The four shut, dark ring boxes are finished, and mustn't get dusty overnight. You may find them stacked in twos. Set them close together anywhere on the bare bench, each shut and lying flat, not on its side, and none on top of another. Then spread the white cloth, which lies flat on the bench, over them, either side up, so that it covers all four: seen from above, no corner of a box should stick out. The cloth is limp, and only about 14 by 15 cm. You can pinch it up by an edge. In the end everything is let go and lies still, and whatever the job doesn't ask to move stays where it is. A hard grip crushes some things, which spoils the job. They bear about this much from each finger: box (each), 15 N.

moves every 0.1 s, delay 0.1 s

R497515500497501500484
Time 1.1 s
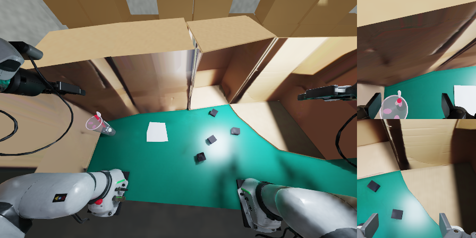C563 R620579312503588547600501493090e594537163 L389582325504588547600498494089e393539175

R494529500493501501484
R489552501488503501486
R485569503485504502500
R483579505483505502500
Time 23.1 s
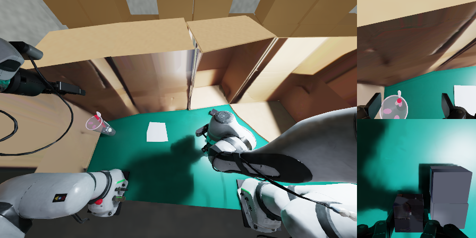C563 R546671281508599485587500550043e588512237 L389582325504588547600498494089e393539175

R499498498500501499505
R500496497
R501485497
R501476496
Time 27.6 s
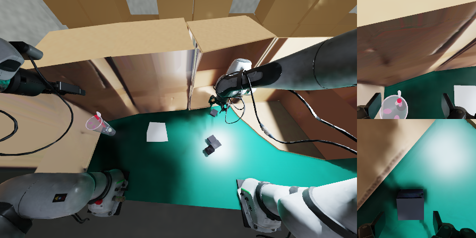C563 R564664352490598486580499440074e594525271 L389582325504588547600498494089e393539175

R499525502
R499521503
R498516504
R498511505500499501472
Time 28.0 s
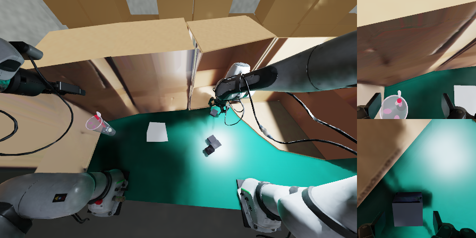C563 R564669351490599486580499440074e594526272 L389582325504588547600498494089e393539175

R498507505500499501472
R498506505500500501473
R498504505500500500490
R498503505
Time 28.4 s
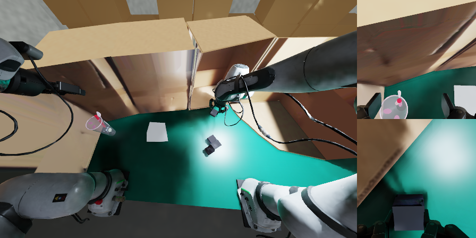C563 R564670352490599486580500440046e594527273 L389582325504588547600498494089e393539175

R498503504
R499502504
R499502503
R499502502
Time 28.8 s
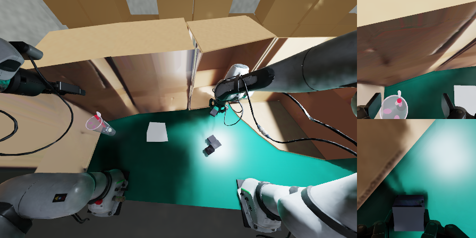C563 R564671353490599486580500440046e594528274 L389582325504588547600498494089e393539175

hold
hold
R500491500
R500482500
R499476497
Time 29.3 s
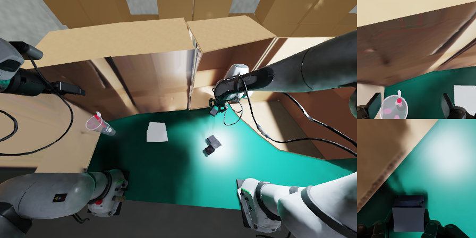C563 R564671353490599486580500440046e594528274 L389582325504588547600498494089e393539175

R499471492
R493472477499501500500
R487473463499503500500
R480473445499507500500
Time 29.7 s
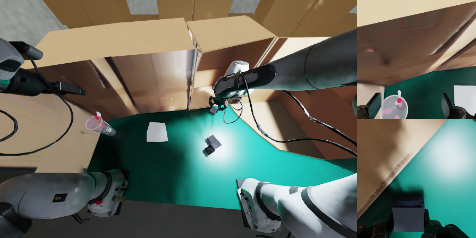C563 R562667355489599487580501440046e594527273 L389582325504588547600498494089e393539175

R476472431499511499500
R474468422500515498500
R474464418501517498500
R474468415501518498500
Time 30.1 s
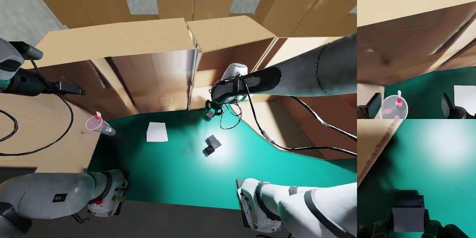C563 R552662341487598485575500434046e592521264 L389582325504588547600498494089e393539175

R476475413502519498500
R477483412502519498500
R477489411502519497500
R482492420502517497500
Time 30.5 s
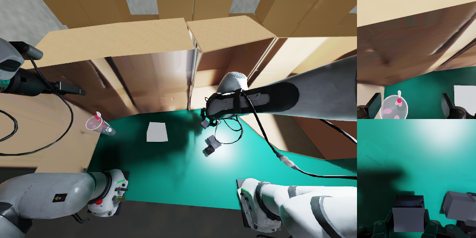C563 R539657319484598487563499422046e590515248 L389582325504588547600498494089e393539175

R487493430503516497500
R499503451503512498500
R508514468503509498500
R517526482503506498500
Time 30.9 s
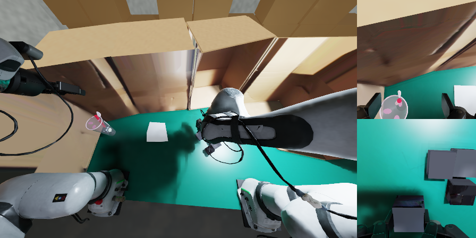C563 R530658301484598489554499416046e589512238 L389582325504588547600498494089e393539175

R521535489502505498500
R523532490501504498500
R524527490
R521515492
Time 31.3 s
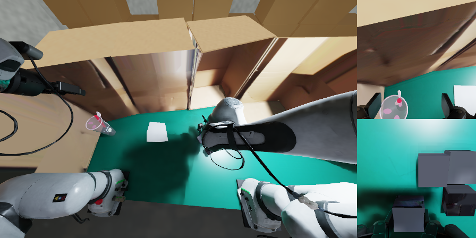C563 R533665299484598491551500414046e587513241 L389582325504588547600498494089e393539175

R518506494
R515500496
R513497495
R513497495
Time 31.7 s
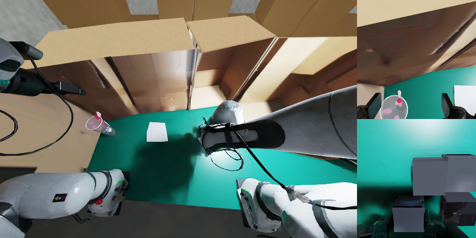C563 R535669298485598490550499413046e586514245 L389582325504588547600498494089e393539175

R513497495
R512497495
R510496496
R506494497
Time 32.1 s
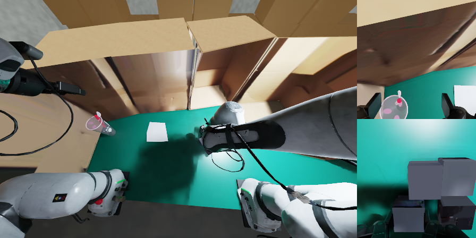C563 R538670297485598490550499413046e587514244 L389582325504588547600498494089e393539175

R502495498
R499496499
R498499499
hold
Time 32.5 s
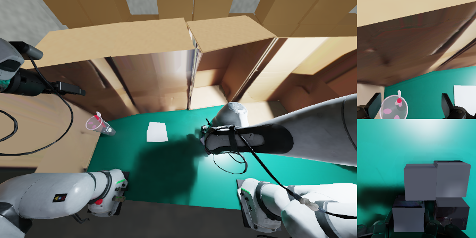C563 R539669297485599492550500413046e588513241 L389582325504588547600498494089e393539175

R499502500
R499502500
R499502500
R498502500
R498502499
R498502499
R498502499
R498502500
R498502500
R498502501
R498501501
R498500502
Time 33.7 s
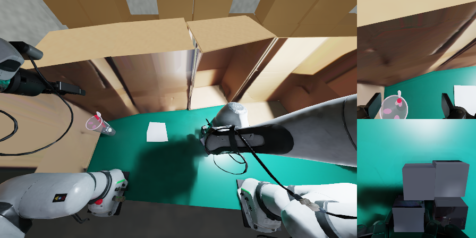C563 R539669296486599492550500413046e588513241 L389582325504588547600498494089e393539175

R498500502
R498499502
hold
hold
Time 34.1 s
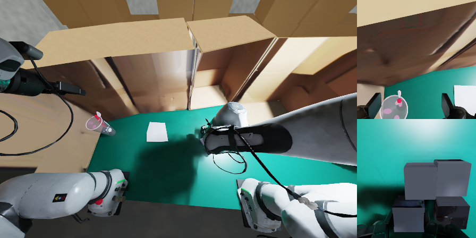C563 R538669296485599492550500413046e587513242 L389582325504588547600498494089e393539175

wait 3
R505502499
R509503499
R510506499
R511507498
R509506498
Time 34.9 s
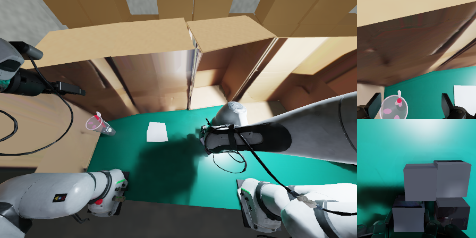C563 R539669297485599491549500413046e587513242 L389582325504588547600498494089e393539175

R508505499
R507503500
R506502500
R506502500502498501500
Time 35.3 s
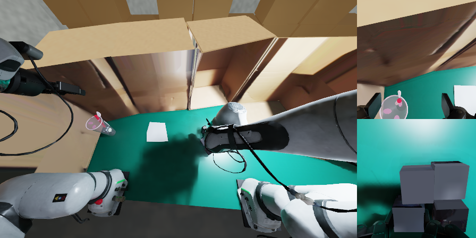C563 R540670296485598490548498412046e587514243 L389582325504588547600498494089e393539175

R506502500502498501500
R506502501
R505501500
R503500500
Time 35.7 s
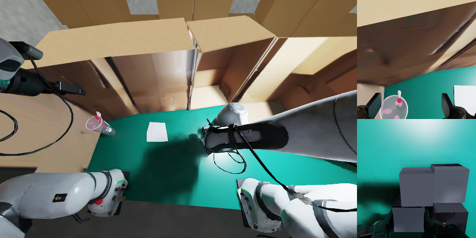C563 R540671296485598491549499413046e587514243 L389582325504588547600498494089e393539175

hold
hold
hold
R500499500500500500506
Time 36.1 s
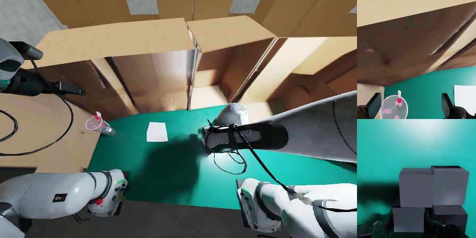C563 R541671296485598491550500413046e587514243 L389582325504588547600498494089e393539175

R500499500500500500506
R500497500500500500505
R499495500
R499485500
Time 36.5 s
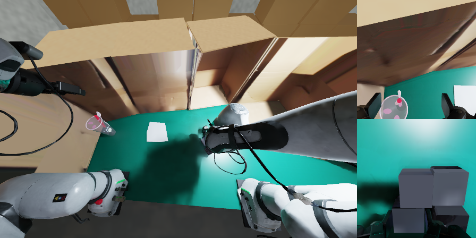C563 R541671296485598491549500413051e587514243 L389582325504588547600498494089e393539175

R499475500
R493466501501492499500
R487461501502485499500
R465467507503476498500
R444476512504469497500
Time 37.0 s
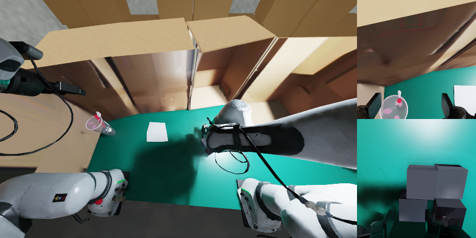C563 R539664297485599492556502417051e589512238 L389582325504588547600498494089e393539175

R423487516504464496500
R411496519503462496500
R404504522501461496500
R402509525501462496500
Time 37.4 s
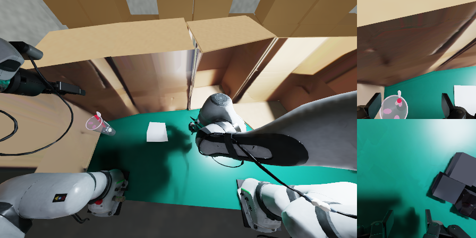C563 R520657301491599497583506445051e586514240 L389582325504588547600498494089e393539175

R402515528501462495500
R404518530502461495500
R411527529502461495481
R419536530503461495481
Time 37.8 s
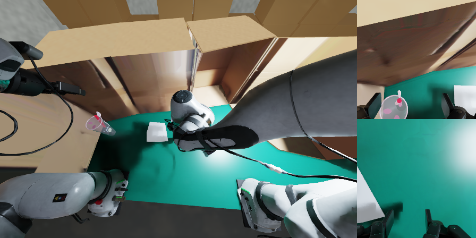C563 R492659307494600498598505483051e575522256 L389582325504588547600498494089e393539175

R440537527503469495482
R458535524503477495500
R477524520502487495500
R490512517502493496500
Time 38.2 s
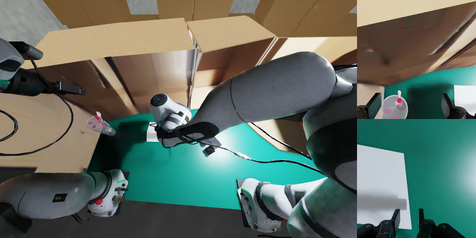C563 R474669311496600498599504514032e564534268 L389582325504588547600498494089e393539175

R497503515502497496500
R500499513502498496500
R501498511502499496500
R502499510502499496500
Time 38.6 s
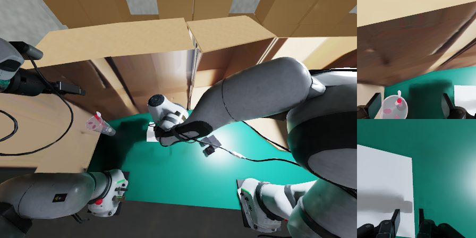C563 R473670312497600498598503518032e562537270 L389582325504588547600498494089e393539175

R500500508502500497500
R499502505
R499504502
R499504500
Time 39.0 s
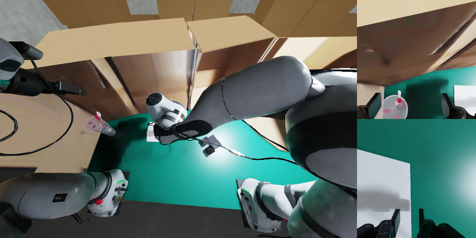C563 R473669315500600500598500520032e562537270 L389582325504588547600498494089e393539175

R499502500
hold
hold
R501498500
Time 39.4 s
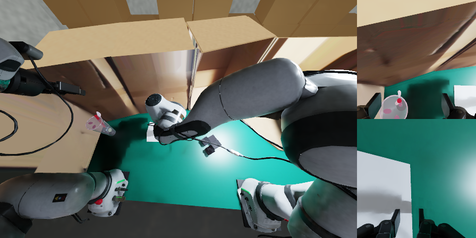C563 R473671315500600500598500519032e561538271 L389582325504588547600498494089e393539175

R501498499
R502499499
R502499499
R502499499
R502499499
R502499499
R500504501
R498509502
R497512502
R496514502
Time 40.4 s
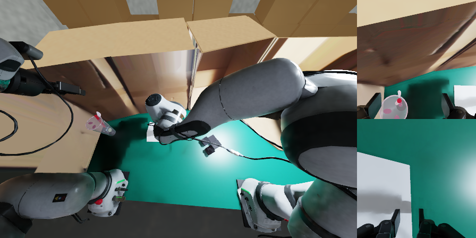C563 R473671315501600500598499519032e561538271 L389582325504588547600498494089e393539175

R495515502
R494514502
R492511503
R492508503
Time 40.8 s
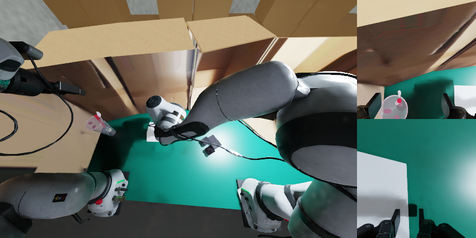C563 R474674315502600500598498519032e560539271 L389582325504588547600498494089e393539175

R491506504500499503468
R491505504500499503468
R492504503500499503470
R492505503500499503487
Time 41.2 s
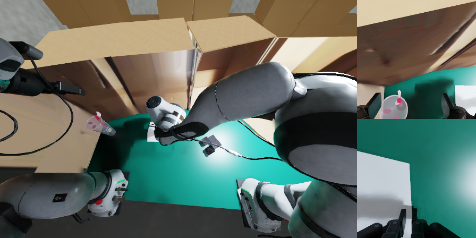C563 R473674315502600500598498519011e560540272 L389582325504588547600498494089e393539175

R494505503500499502492
R496504502500499501492
R497502502500500501492
R498501501
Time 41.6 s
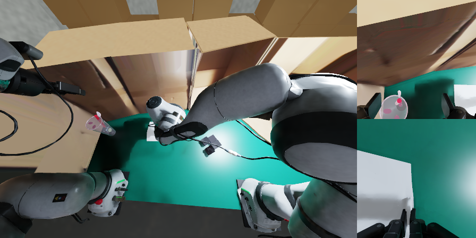C563 R472675315501600500598499519008e559541272 L389582325504588547600498494089e393539175

hold
hold
hold
R498493500
R495485499
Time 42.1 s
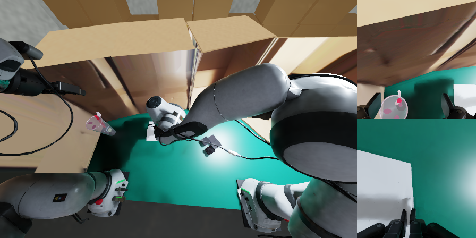C563 R471675316500600501598500519008e559541272 L389582325504588547600498494089e393539175

R491474499
R488463498
R486450495
R485440493498499498492
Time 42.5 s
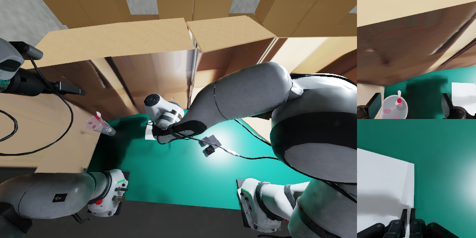C563 R468671318498600502598501519008e559541272 L389582325504588547600498494089e393539175

R489438491497500498492
R492440489497500498492
R508454485497498498492
R522466481497496498492
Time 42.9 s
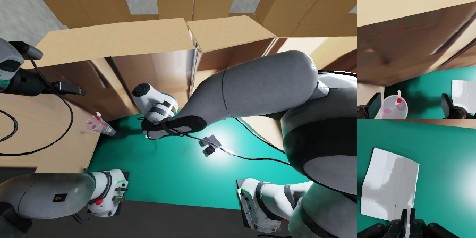C563 R463658318498600503598501519008e560538269 L389582325504588547600498494089e393539175

R545479475497494498492
R564486469497492498492
R579489466497491498492
R588489464498491499492
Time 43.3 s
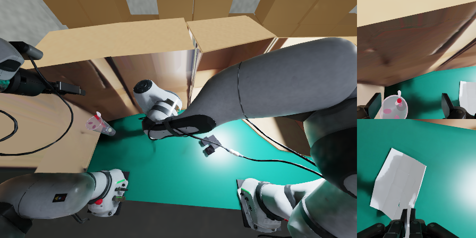C563 R469652315499600501596500527008e565531265 L389582325504588547600498494089e393539175

R591489463499491499492
R593489462500491499492
R592489462500491499492
R592490462501491499492
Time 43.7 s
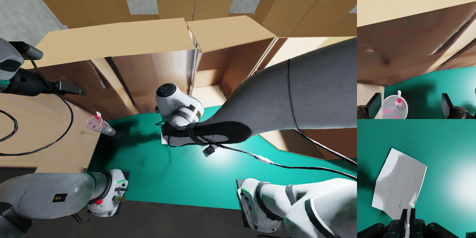C563 R490652308499600499593501537008e576521255 L389582325504588547600498494089e393539175

R591491464501491499492
R591491465502491499492
R591492466502491500492
R591492468503491500492
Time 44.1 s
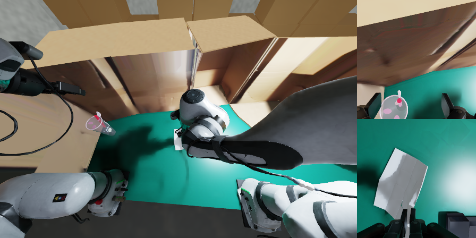C563 R512651299500600498588501548008e585514239 L389582325504588547600498494089e393539175

R586492471503492500492
R579492473503493500492
R562493477503496500492
R547494479502497501492
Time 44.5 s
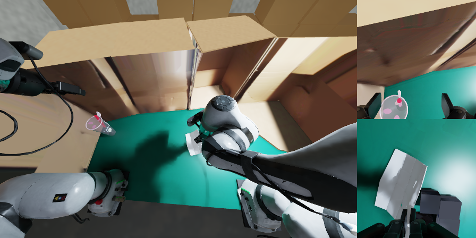C563 R534651293501600499582500557008e592511223 L389582325504588547600498494089e393539175

R530495483
R518496486
R512497489
R509497490
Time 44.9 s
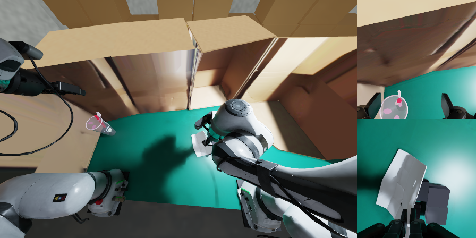C563 R541650290501600500581499559008e596511215 L389582325504588547600498494089e393539175

R509498491
R509498491
R508497492
R506496494
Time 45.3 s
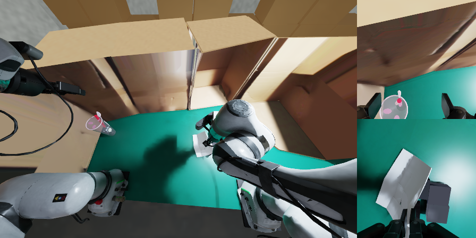C563 R541650289500600499581500559008e596511214 L389582325504588547600498494089e393539175

R504496497
R502497498
hold
hold
